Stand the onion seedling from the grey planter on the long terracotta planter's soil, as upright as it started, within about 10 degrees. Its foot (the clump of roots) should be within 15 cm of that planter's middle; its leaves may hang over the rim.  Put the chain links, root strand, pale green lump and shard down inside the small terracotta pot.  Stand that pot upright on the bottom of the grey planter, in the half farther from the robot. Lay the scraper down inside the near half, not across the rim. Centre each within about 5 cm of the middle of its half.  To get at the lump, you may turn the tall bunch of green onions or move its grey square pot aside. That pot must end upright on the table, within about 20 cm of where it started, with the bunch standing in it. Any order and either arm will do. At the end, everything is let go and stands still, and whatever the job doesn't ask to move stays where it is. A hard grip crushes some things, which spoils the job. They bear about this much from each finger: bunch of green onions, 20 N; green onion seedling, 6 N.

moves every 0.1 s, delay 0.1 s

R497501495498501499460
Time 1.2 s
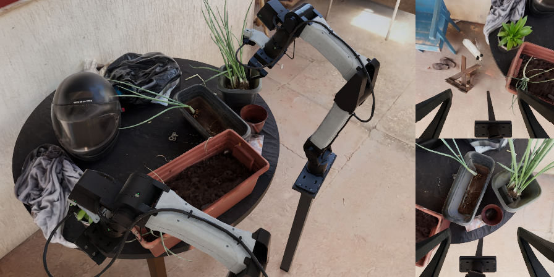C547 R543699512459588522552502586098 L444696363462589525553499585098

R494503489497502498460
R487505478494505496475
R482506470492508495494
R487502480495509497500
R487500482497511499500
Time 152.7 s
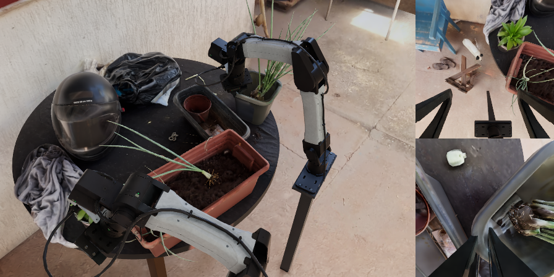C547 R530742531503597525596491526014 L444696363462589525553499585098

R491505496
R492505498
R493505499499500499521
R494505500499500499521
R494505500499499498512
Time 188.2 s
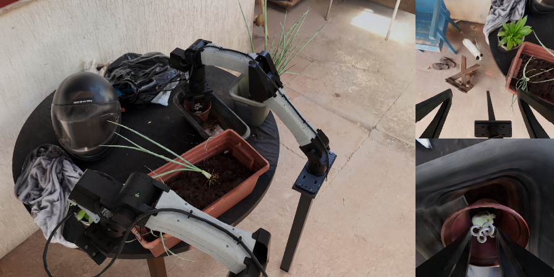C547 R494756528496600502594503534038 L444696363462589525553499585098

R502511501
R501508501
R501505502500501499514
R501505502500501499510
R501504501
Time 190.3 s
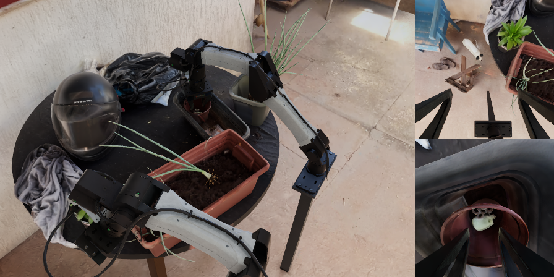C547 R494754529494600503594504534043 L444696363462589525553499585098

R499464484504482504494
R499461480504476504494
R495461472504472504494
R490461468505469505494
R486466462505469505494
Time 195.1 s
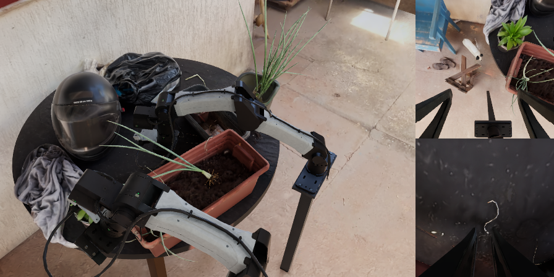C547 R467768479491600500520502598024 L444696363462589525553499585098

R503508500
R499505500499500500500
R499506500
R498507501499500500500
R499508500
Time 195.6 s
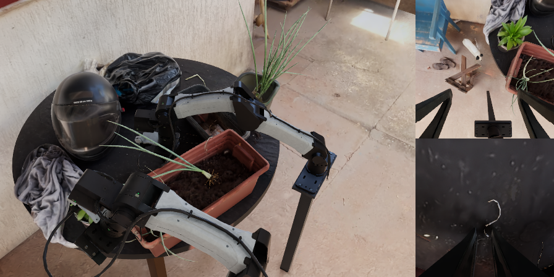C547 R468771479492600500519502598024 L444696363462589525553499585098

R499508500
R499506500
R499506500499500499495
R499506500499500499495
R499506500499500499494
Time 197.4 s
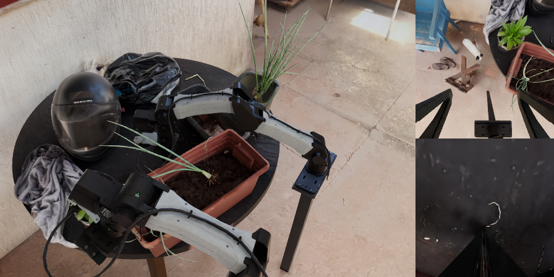C547 R467771479492600500519502598005 L444696363462589525553499585098

R502505500
R503505500
R503505500
R503505500
R503505500
R503505500
R503505500
R503505500
R503505500
R503505500
R502505500
R503499501500500500500
R504494501
R505488502500501501500
R506481503500501502500
R508473505
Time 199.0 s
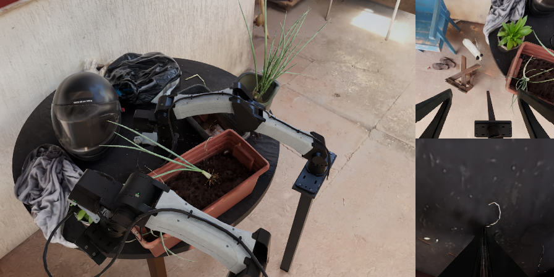C547 R467771479492600500519502598005 L444696363462589525553499585098

R509465509500501503500
R511450517500501504500
R514435525500500505500
R512419535500500509500
R500422527501499514500
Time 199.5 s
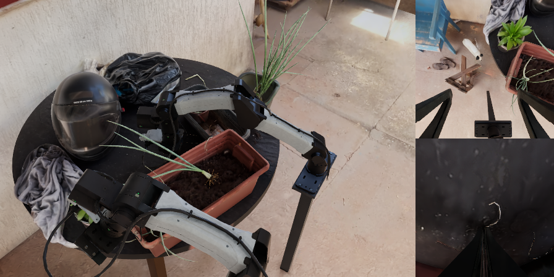C547 R476768485502600498521501598005 L444696363462589525553499585098

R491430515502499516500
R497424517502498515500
R509422530501498513500
R505429527502498515500
R511426538503499516500
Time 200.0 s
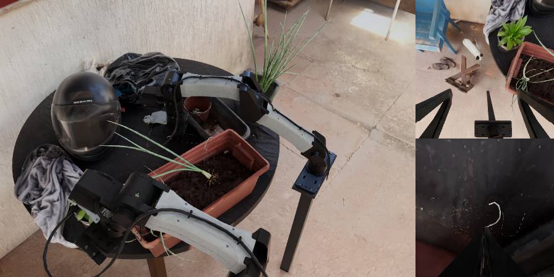C547 R479756495498600498521502598005 L444696363462589525553499585098

R516431536503498514500
R519438534502497513500
R523445536502497511500
R518453524502497509500
R518459523502496509500
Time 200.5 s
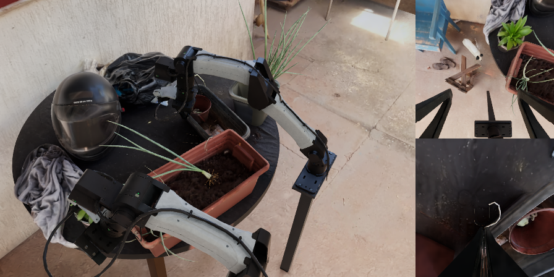C547 R484746509491600499522503597005 L444696363462589525553499585098

R520464526502496509500
R523465530501497509500
R516462526503498510500
R513468522503497510500
R511472517503497509500
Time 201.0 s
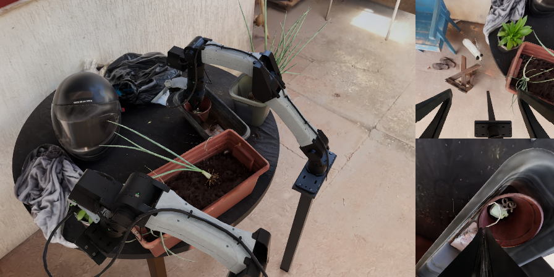C547 R493748522492600497522505597005 L444696363462589525553499585098

R511474515503497509500
R510473515503498509500
R508469512503498509500
R504467508503498509500
R502469505503498508500
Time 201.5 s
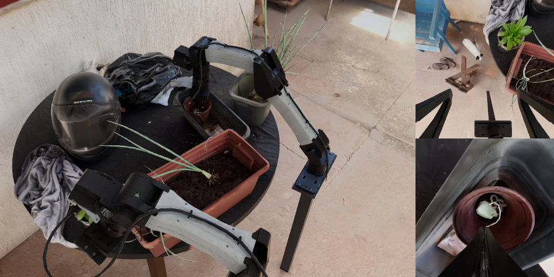C547 R496752527493600495520506598005 L444696363462589525553499585098

R502471504503499508500
R502473504503500507500
R502475505503500506500
R502475505503500506500
R502477505503500506500
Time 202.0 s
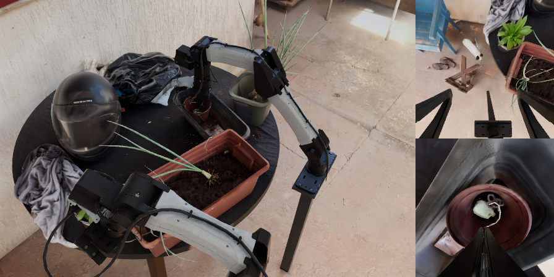C547 R497753528493600495520507598005 L444696363462589525553499585098

R501477504503500506500
R501476503503500506500
R500475503503500506500
R500475502503500506500
R500475502503500506500
R500475502503500506500
R500475502503500506500
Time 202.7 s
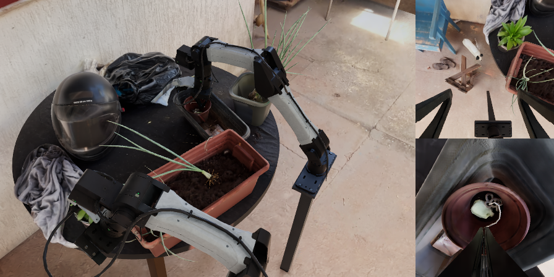C547 R498753529493600495520507598005 L444696363462589525553499585098

R499475501503500506500
R498479501502499505500
R499488500501499503500
R499497500
hold
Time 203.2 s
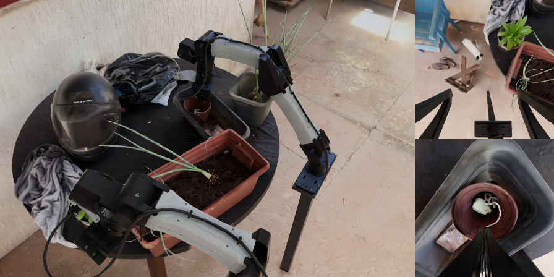C547 R498747530488599497519506598005 L444696363462589525553499585098

hold
R498505499499500499500
R497509498
R497518497498500496500
R497525496496500494500
R497528496496500494500
R497532497496500494500
R499530496496500494500
R500529495496500494500
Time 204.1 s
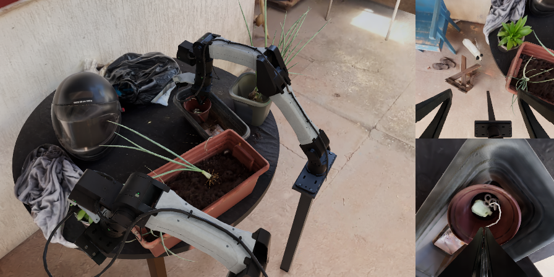C547 R497750530490599495519507598005 L444696363462589525553499585098

R499528495496500494500
R499529495496500493500
R499530495496500493500
R498528495496500494500
R497524496497500495500
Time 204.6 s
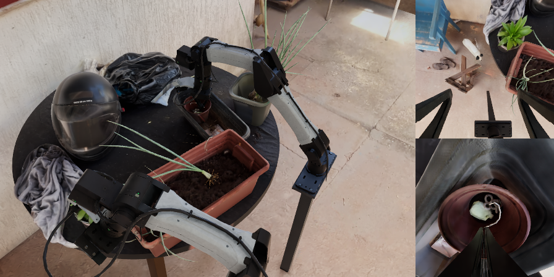C547 R498756529493600493519508598005 L444696363462589525553499585098

R497520496498500496500
R497517496498500497500
R498516495498500497514
R499516495498500496510
R499516495498500496500
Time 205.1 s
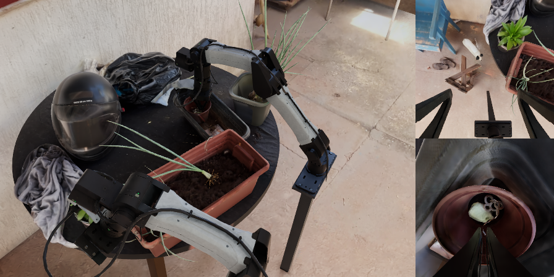C547 R497756529494600492519509598013 L444696363462589525553499585098

R499516495498500496500
R498514496498500497500
R498509497
R498503499
R498499501
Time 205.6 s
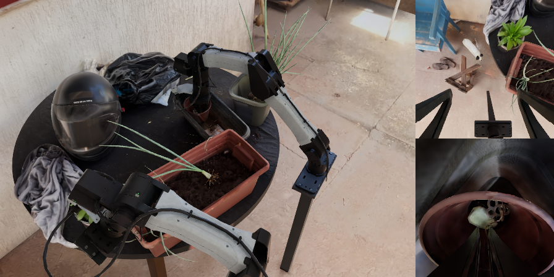C547 R497761528497599490519510598016 L444696363462589525553499585098

R499498501
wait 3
R501495500501500501500
R501489501502500502500
R501480501502500503500
R502471501503500505500
R501462501505501507500
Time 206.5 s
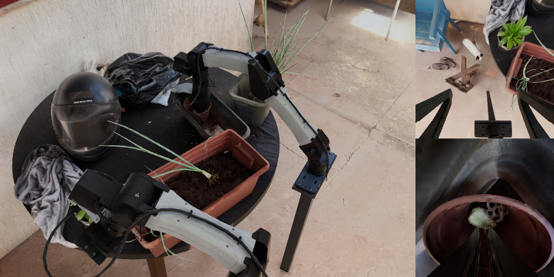C547 R497760528496599491519510598016 L444696363462589525553499585098

R502453499506501509500
R505443492506501511500
R510440484505500510500
R512437474505500512540
R514436467505501515540
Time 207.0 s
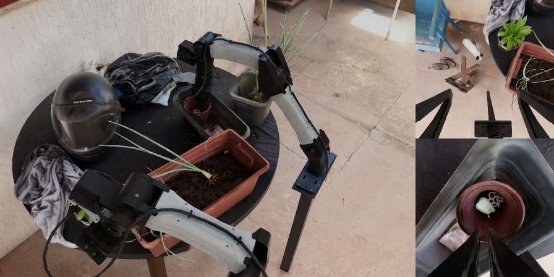C547 R498746526488599496519506598026 L444696363462589525553499585098

R516435462506501519534
R518435460506502520516
R519440462505502517508
R519446465504502514500
R519459474503501511500
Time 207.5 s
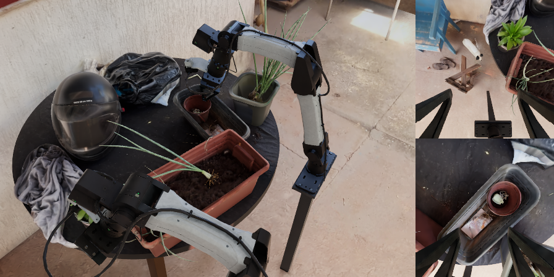C547 R503719511464593505518502598070 L444696363462589525553499585098

R520468479502501508500
R516481487501501505500
R511491492
R509498495
R508499495
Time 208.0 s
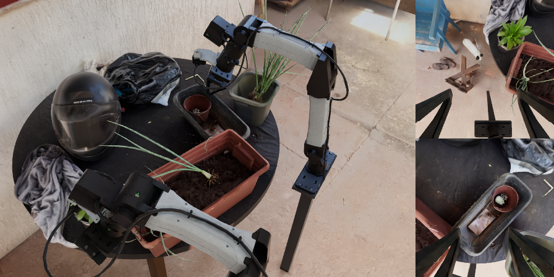C547 R506711507457590508519501598070 L444696363462589525553499585098

R508499495
R508499495
R506497496
R504495498
R502497499
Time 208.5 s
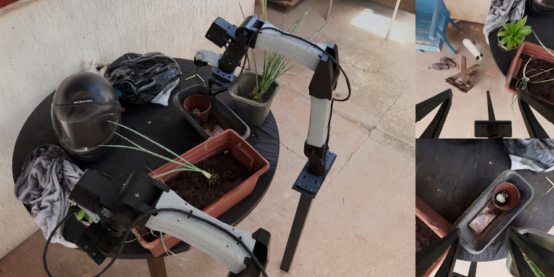C547 R508711506457590508519501598070 L444696363462589525553499585098

hold
hold
hold
hold
hold
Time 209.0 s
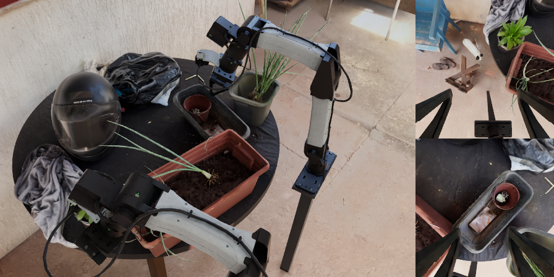C547 R508711506457590507519501598070 L444696363462589525553499585098

hold
hold
hold
hold
hold
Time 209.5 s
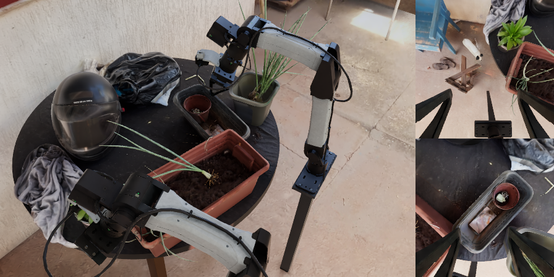C547 R508711506457590507519501598070 L444696363462589525553499585098

hold
hold
hold
hold
hold
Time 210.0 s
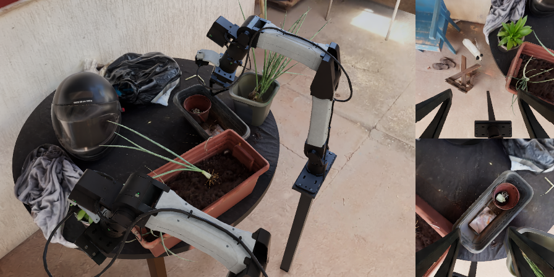C547 R508711506457590507519501598070 L444696363462589525553499585098

done
